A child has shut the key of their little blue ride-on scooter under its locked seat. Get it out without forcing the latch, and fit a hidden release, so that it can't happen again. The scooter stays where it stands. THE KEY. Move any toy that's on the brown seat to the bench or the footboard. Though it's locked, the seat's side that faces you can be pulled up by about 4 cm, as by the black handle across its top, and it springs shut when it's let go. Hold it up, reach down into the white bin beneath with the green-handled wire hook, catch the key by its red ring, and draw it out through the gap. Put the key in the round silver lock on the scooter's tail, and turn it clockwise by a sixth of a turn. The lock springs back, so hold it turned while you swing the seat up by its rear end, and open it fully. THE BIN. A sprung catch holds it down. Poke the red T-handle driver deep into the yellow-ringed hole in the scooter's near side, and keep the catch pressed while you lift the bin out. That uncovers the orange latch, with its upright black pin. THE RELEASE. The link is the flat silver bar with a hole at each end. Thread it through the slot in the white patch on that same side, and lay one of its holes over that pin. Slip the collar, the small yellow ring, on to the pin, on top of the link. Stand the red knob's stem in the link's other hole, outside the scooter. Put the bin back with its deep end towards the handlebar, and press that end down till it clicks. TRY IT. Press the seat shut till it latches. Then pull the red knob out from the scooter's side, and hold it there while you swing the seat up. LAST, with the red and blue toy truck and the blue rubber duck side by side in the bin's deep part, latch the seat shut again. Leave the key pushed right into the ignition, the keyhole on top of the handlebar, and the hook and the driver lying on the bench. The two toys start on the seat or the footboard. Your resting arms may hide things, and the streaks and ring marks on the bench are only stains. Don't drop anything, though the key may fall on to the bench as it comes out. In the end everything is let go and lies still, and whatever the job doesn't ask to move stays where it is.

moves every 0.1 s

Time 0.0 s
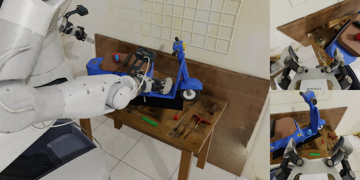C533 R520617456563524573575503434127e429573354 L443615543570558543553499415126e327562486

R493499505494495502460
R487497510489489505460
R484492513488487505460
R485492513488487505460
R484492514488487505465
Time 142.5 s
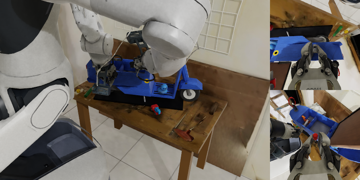C533 R495617481467548581592499539015e515536368 L468644486507592538402499522011e430538515

L500499499495500501490
L500498499493500501490
L500497500492500502490
L500497499491500502490
L501497499489500502490
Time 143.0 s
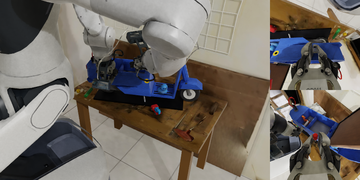C533 R495617481467548581592499539015e515536368 L468643485505596527403499522011e428536520

L500496499489500502490
L500497500494499501490
hold
hold
hold
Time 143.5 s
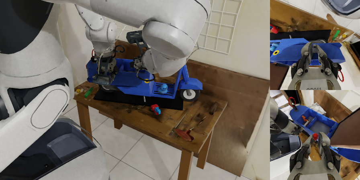C533 R495617481467548581592499539015e515536368 L468642485503598517402499522011e427534524

L500500500500500500522
L500500500500500500522
L500500500500500500517
hold
hold
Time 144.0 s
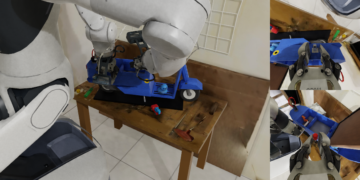C533 R495617481467548581592499539015e515536368 L468642485503598517402499522032e426533524

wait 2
L499490495
L498480490
L496470494493500501500
L492465503487500502500
L487464514486499502500
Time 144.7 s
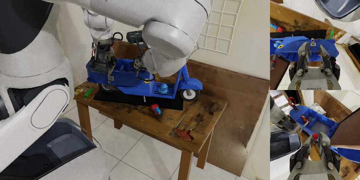C533 R495617481467548581592499539015e515536368 L464630484500600505402499522032e422526532

L482466514485498502500
L476477517491498501500e474472529
L473485518498498500500e480474520
L469489518
L469492518500498500500
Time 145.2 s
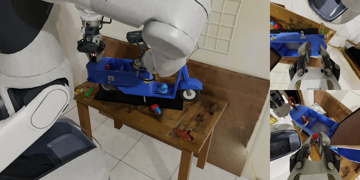C533 R495617481467548581592499539015e515536368 L451620492498600495402499519032e409515546

L468495518
L467497517500498501500
L469503516500500501500
L470510517500503500500
L470513515500504501500e480495507
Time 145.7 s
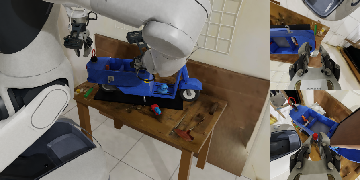C533 R495617481467548581592499539015e515536368 L437621501499600495402500520032e395512553

L470518513500504502500e485497505
L473520516500505501500
L472523516500505501500
L476529512500505501500
L481533509500505501500
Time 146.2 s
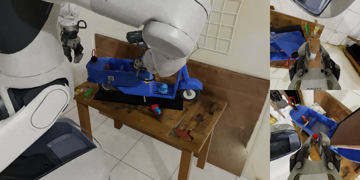C533 R495617481467548581592499539015e515536368 L426632509499600496405501530032e389515554

L484531507500505501500
L490532503500505501500e513515495
L496536501501505501500e518519492
L498536502501505501500
L497524500500503501500
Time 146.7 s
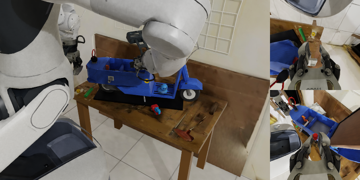C533 R495616481467548581592499539015e515536368 L423648510498600496408500539032e394523551

L498519500501503501500
L499520500500503500500
L498519500500503501500
L498516500
L499513499500502500500
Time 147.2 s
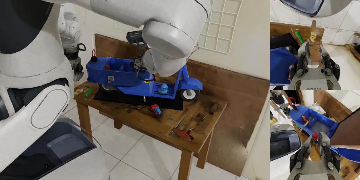C533 R495616481467548581592499539015e515536368 L423656510498600497410499543032e397528549

L499510499
L498509500500501500500
L499509499500502500500
L498509499
L499508499
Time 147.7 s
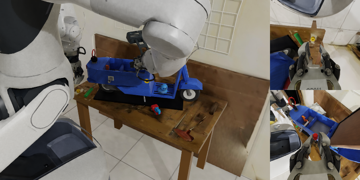C533 R495616481467548581592499539015e515536368 L423660510498600497411500545032e399530547

L499506500
L499504500
L498502499
L498502499
L499501499
L499501499
L499501499
L499501499
L499501499
L499501499
